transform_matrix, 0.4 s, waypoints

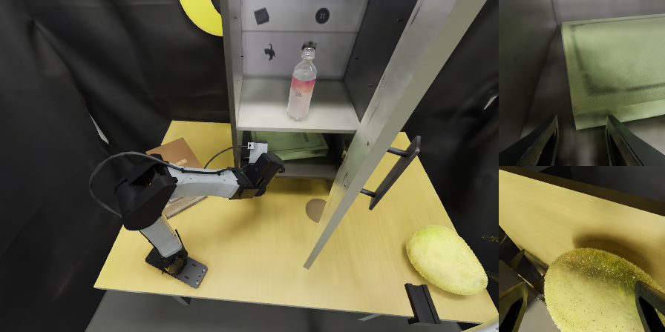R 382 -539 95, 36 61 -70, -78 -22 -59, 97. L 392 199 161, 85 33 -42, 37 -93 1, 46. Camera -111 1 781, 58 26 -77, 41 -91 0
right matrix: 0.518 -0.776 0.359 0.382 -0.758 -0.222 0.614 -0.539 -0.397 -0.590 -0.703 0.095; gripper: 0.097
left matrix: 0.382 0.372 0.846 0.392 0.167 -0.928 0.333 0.199 0.909 0.014 -0.416 0.161; gripper: 0.046

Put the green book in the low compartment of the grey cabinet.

right matrix: 0.520 -0.775 0.360 0.382 -0.757 -0.223 0.614 -0.539 -0.396 -0.592 -0.702 0.095; gripper: 0.098
left matrix: 0.376 0.383 0.844 0.369 0.165 -0.924 0.346 0.193 0.912 0.010 -0.411 0.166
